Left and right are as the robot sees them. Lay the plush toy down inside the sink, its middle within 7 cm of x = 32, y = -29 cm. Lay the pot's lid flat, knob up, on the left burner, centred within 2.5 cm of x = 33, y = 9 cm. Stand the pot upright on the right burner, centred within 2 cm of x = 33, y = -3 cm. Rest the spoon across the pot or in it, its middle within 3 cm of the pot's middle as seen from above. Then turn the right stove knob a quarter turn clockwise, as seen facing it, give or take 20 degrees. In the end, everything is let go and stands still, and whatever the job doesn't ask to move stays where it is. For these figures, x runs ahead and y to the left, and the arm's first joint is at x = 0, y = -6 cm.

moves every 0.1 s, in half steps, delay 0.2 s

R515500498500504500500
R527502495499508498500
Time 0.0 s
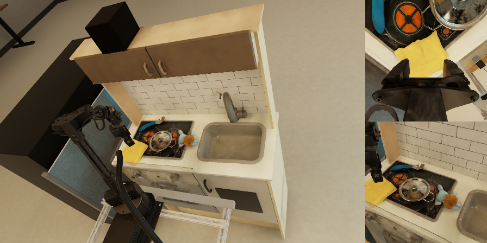C545 R376674407491600498546502411056

R565504492500518496500
R597504492500528496500
R625502492501536495500
R643502491501540495500
R648504488501542495495
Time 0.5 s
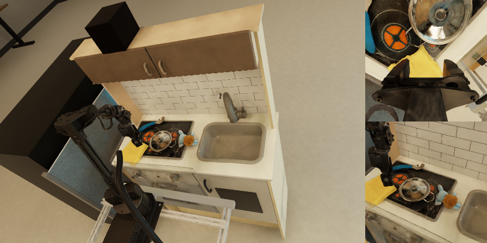C545 R389675405492600497533500405056

R652504487500544493495
R646506484499542494495
R641510484499542494500
R612520485498532497500
R584526485496524498500
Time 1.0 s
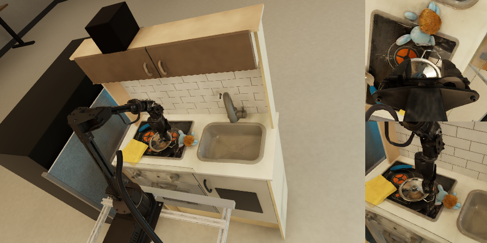C545 R422675403496600502499502400050

R545526490497512499500
R520522495
R506514499
R500508500
R500506500
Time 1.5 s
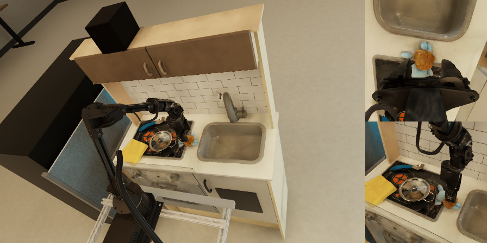C545 R436679402498600501484501401049

R500506500
R500506500
R501506502
R501504502
hold
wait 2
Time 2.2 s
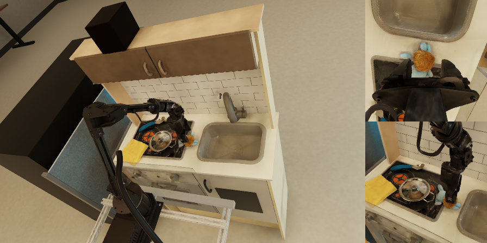C545 R436680401497600501485500401049

R498504501
R495510499499502498500
R492522498
R489532497498504501500
R489540497497506502500
R491542496
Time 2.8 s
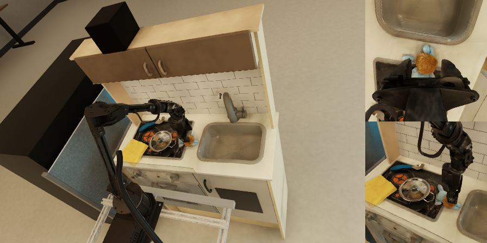C545 R437681402499600503485503401049

R493540495
R493536495
R493526495
R494518494
R495510496499502503460
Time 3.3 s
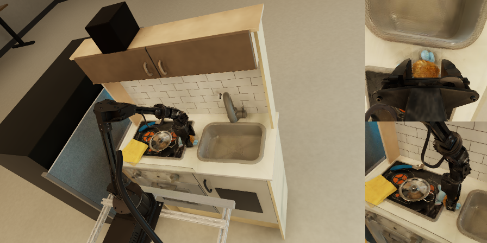C545 R437690402500600502483502401049

R494506497499502503460
R494504497498502501464
R494502497498502501469
R494502497498502501469
R494502497499502503469
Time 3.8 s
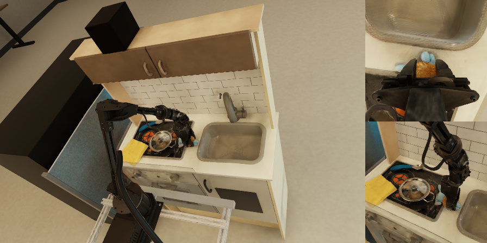C545 R437692402500600502483501401031

R500500496
R504498495
R509488495
R513476495
R512456497
R512442497
R511432503
R506432503
R506446506
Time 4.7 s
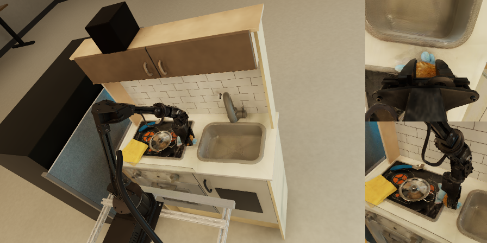C545 R437686400497600499483498401031

R507460505
R505476504
R504484502
R504488502
R504490502
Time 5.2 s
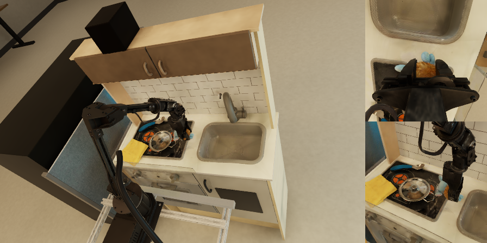C545 R437678400497600500483499401031

R503490501
R504490502
R504492502
R503496501
hold
hold
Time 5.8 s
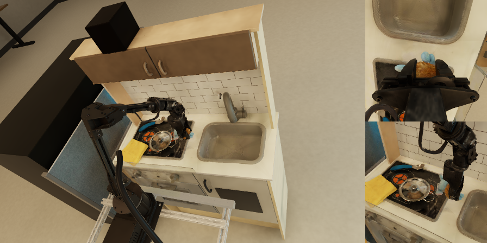C545 R438677401498600500483500401031

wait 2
R506498499500510500490
R513498495499522498490
R531496489499548498490
R544498484500568500490
R557504478500584500490
R563514473498594501490
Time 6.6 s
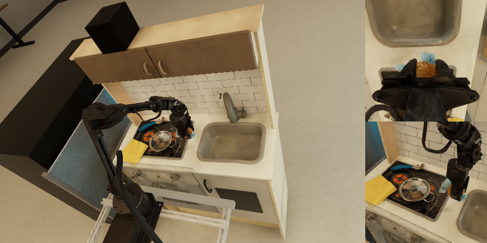C545 R441676400498600501460500408031

R563524470498596501490
R565534469498598501490
R562538471498594501490
R559542470499588503490
R547554477499568503490
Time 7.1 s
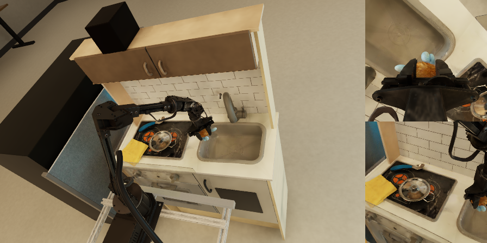C545 R457678396500600502405501469031

R537566481498550501490
R518582487498528501490
R506592494498512501490
R499590494498506504490
R495584496
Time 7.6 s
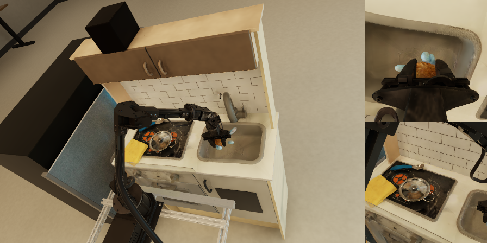C545 R467691392501600502401501514031

R496568498
R496556498
R497538499
R497526499
R499516498502502499517
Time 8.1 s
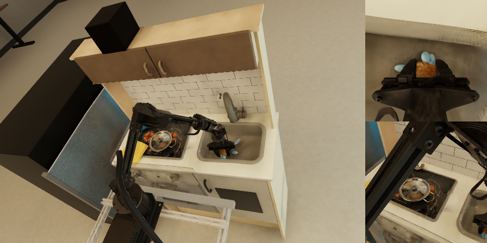C545 R467706391500600500401500515031

R497512499500502500517
R497508499500502500514
R496508498
R497508499
R496510498
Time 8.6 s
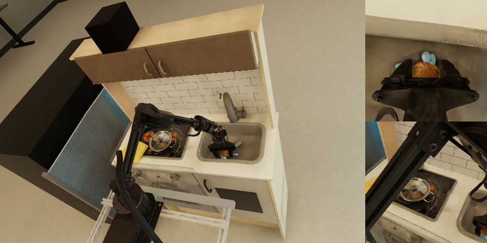C545 R467708391500600501401500516047

R497508499
R499504498
hold
hold
hold
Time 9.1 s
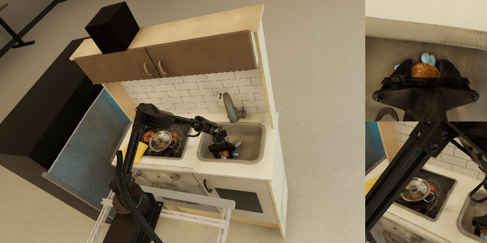C545 R467708391500600501401500516047

R500490500
R500480500
R501452502
R504428502
R499406503501496497500
R493396504501492497500
R470400508501474497500
R451406515501456497500
R421426519502434499500
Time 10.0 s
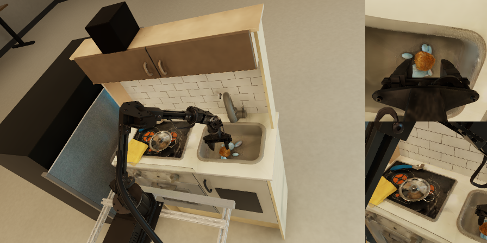C545 R467693391500600502401500516047

R394442529501414497500
R376464533501406497500
R370478535501402497500
R375490532501406497505
R384498531502412499505
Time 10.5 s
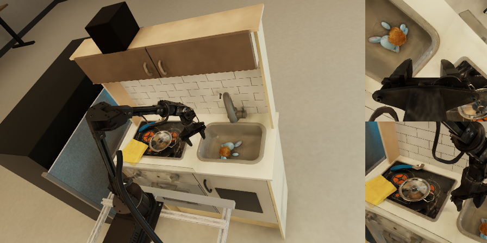C545 R444679395498600501411499454047

R407506524502432499500
R431510517501450497500
R462510511501472497500
R482510506502486499500
R493504500500492500500
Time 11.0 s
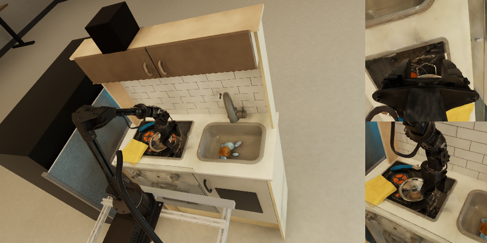C545 R423680400498600501449500414051

R495502499
R496500498
R496502498
R495500499
R495500499
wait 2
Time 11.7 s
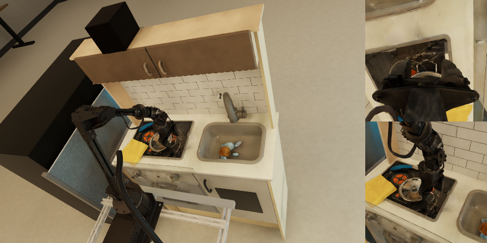C545 R422681401499600502452501412051

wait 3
R500506500
R500510500
R497520499
R496528500
R497530499
R497530499
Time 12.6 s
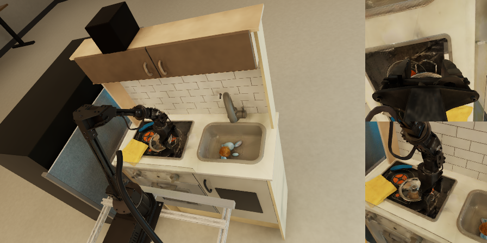C545 R421682401498600502453501412051

R500522500
R500514500
R500508500500500500460
R500504500502500499460
R500502500502500499462
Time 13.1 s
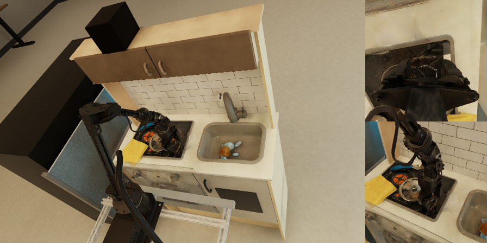C545 R421688400499600501454500411045

R501500502502502499463
R499500503502502499463
hold
R501494502
R501488502
R501480502
R499474503
R500472504
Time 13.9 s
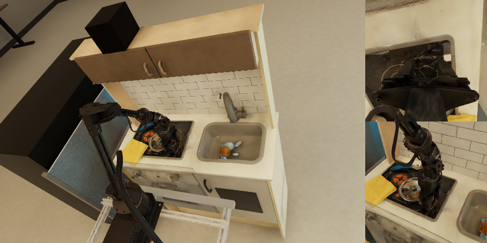C545 R421688400499600501454501411037

R500474504
R501482502
R502488503
R501490502
R501492502
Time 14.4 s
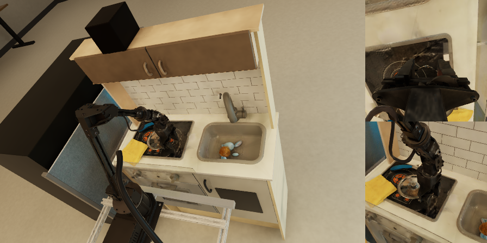C545 R420685400498600501454501411037

R501492502
R501492502
R500494500
R501496502
hold
hold
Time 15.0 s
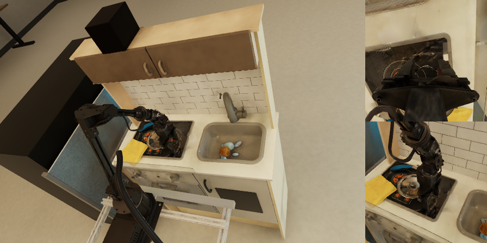C545 R420685400498600501454500411037

hold
R503500501500506500490
R504500502500514500490
R507500505500530500490
R514498508500544500490
R519502509500552500490
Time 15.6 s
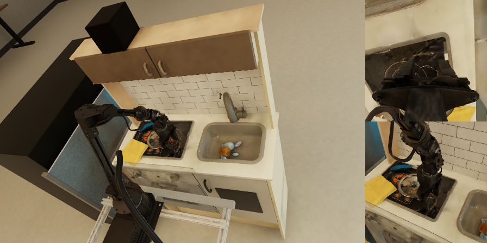C545 R420684400498600501449500414037

R518508508500554500490
R516514504498542501490
R514522501498530501490
R511526498498518501490
R508526498498508501490
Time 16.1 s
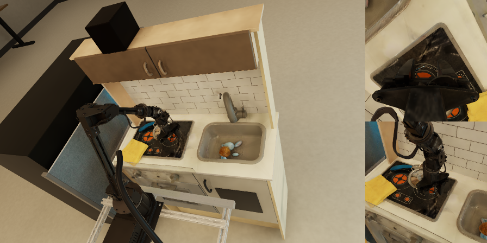C545 R422684404499600502418501443037

R507522500
R505516501
R505512501502502499514
R507508500502502499513
R506506499500504500511
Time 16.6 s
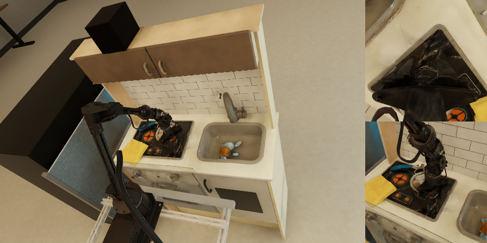C545 R423688403499600500416499446038

R504508500
R504506500
R505508497
R503506498
R503504498
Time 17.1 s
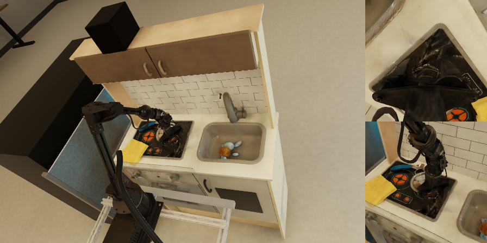C545 R423688404499600501415500447049

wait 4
R500492500
R499484503
R498468501
R499454503
R491444519
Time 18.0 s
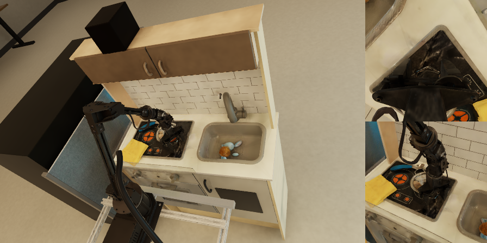C545 R424688403499600500415499448049

R480444533
R464460549502496499488
R450474562502494499488
R449494555500494500491
R453510542498492501500
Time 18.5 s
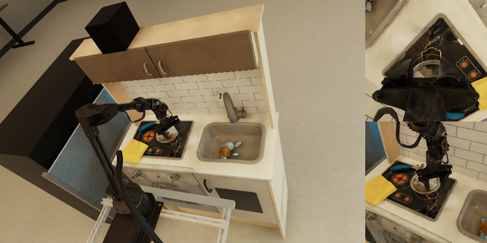C545 R423678408499600501412500452044

R469516518496494500500
R481514504
R488508500
R493502500
R493500500
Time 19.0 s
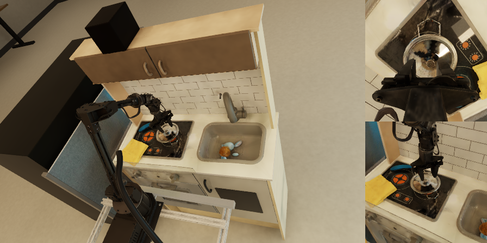C545 R416679417499600503413501450036

R493500500
R493500500
R495500499
R496500500
hold
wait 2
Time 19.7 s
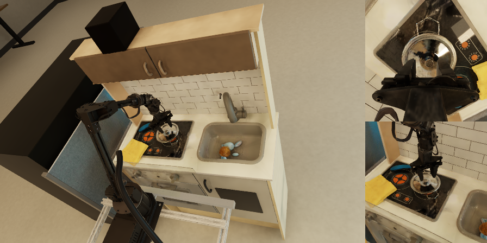C545 R415679418499600502414500449036

hold
R499504498
R498508497
R494518494
R493526495
R495528496
R495530496
R498522497
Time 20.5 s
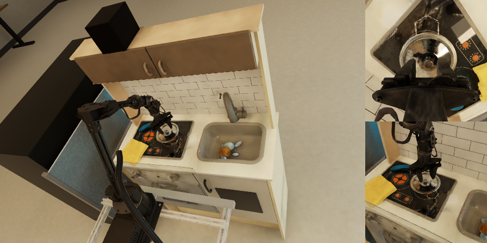C545 R414682418499600502414500449036

R498516497
R499508498501500502464
R497506499503500501464
R499504498500500500479
R501506497500500500485
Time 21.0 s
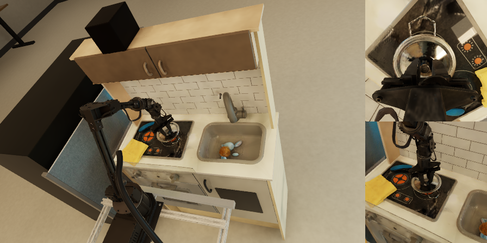C545 R414685417499600502414501449018

R501506497500502500485
R498504497500500500485
R499496498
R500488500
R501476502
R502464503
R499464503
R501464506
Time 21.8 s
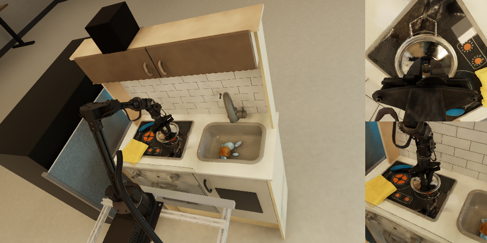C545 R414684417499600501414500449015

R501474506
R501480506
R503484505
R503486505
R501486506
